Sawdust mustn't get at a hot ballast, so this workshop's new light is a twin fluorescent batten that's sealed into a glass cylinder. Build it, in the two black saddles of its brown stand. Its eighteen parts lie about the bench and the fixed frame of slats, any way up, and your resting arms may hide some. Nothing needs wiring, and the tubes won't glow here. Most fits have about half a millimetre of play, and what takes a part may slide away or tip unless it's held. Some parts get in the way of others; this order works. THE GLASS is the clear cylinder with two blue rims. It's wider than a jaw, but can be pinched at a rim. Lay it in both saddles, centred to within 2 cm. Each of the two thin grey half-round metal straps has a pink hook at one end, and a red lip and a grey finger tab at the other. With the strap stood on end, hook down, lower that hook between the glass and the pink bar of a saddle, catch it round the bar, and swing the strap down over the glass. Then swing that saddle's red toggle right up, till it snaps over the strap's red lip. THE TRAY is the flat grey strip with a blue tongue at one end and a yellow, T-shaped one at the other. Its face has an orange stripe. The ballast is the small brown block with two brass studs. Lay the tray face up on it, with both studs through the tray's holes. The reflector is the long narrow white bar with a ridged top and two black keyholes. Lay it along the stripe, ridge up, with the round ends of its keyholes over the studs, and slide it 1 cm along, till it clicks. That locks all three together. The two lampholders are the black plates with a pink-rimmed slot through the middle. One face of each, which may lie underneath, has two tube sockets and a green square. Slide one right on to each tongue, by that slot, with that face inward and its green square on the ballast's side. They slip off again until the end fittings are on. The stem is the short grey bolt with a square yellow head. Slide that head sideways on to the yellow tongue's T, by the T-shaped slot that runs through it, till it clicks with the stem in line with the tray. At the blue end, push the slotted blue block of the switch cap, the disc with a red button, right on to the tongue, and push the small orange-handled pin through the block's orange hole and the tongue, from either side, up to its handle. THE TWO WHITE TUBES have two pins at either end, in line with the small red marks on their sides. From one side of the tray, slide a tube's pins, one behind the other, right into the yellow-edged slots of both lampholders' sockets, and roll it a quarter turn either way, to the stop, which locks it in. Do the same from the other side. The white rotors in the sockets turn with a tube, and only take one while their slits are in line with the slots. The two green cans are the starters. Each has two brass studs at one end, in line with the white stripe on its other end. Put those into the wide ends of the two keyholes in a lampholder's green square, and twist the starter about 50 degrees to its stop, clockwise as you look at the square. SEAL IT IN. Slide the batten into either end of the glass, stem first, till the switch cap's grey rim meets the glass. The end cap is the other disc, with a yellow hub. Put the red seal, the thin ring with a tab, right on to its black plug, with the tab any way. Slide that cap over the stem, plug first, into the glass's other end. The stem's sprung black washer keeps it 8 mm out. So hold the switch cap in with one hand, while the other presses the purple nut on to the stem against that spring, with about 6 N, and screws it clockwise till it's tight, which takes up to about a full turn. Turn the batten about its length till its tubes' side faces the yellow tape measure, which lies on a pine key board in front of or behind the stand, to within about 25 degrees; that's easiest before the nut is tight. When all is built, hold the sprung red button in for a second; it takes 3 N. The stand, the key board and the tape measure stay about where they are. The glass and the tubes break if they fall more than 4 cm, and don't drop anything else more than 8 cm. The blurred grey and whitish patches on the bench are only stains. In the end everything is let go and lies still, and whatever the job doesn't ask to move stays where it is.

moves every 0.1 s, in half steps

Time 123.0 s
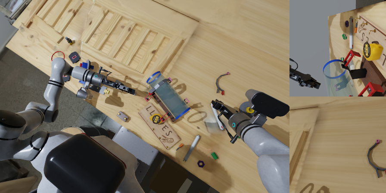C577 R558650275497585552590525464012e561585179 L472662288592522469482597516064e382642263

R535530527486490486500 L527526488511510492500
R538540530485488484500 L528528486514510492500
R535540530485490484500 L530526485513510493500e513500513
R514522520490494493500 L518514490507504496500e501496510
R507518518493496496500e494518537 L511510497504502496500
